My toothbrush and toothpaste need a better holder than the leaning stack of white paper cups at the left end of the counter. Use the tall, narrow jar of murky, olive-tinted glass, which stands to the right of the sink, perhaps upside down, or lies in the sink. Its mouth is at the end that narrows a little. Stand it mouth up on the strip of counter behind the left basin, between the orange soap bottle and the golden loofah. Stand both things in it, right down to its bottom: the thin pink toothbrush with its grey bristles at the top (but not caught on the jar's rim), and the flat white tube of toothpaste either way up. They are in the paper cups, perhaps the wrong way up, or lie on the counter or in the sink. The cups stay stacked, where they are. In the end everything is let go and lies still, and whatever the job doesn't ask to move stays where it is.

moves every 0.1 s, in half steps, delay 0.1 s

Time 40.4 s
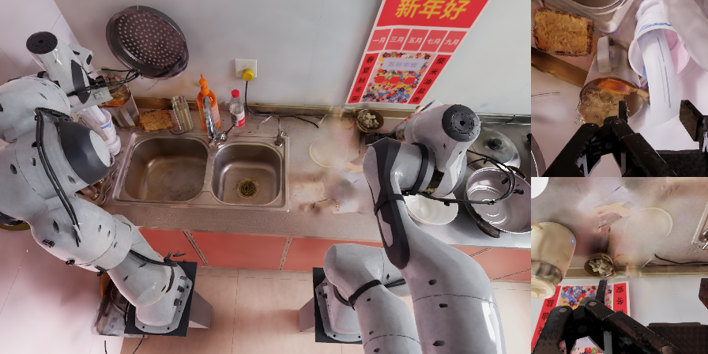C561 R592679378503587549400501505088e565637229 L349702443478592533416499446058e413612318

L465502520496488500500
L459496512498486500500
L468496508496492500500
L503504510
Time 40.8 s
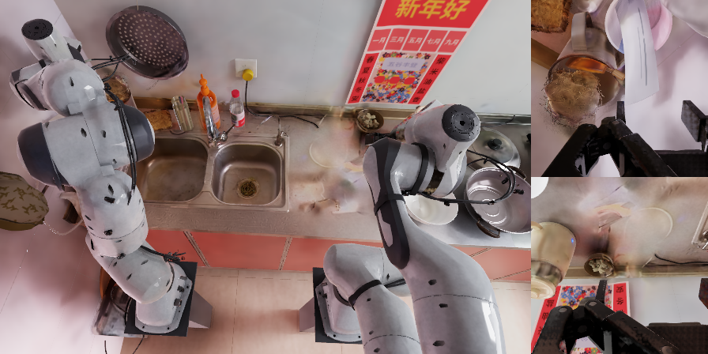C561 R592679378503587549400501505088e565637229 L341702446473592528421496438058e424616331

L508504502
L498500496
hold
hold
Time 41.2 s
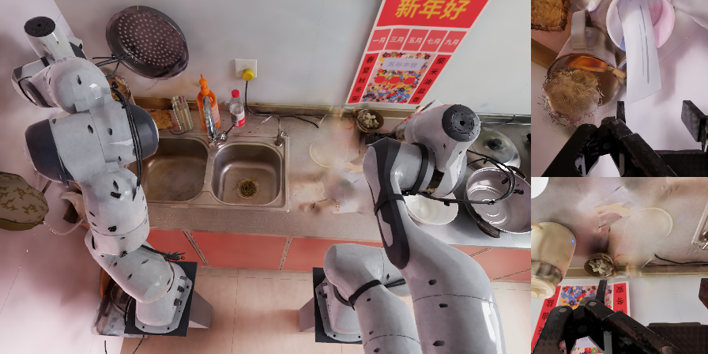C561 R592679378503587549400501505088e565637229 L341702446474592528421496439058e425617333

hold
hold
hold
hold
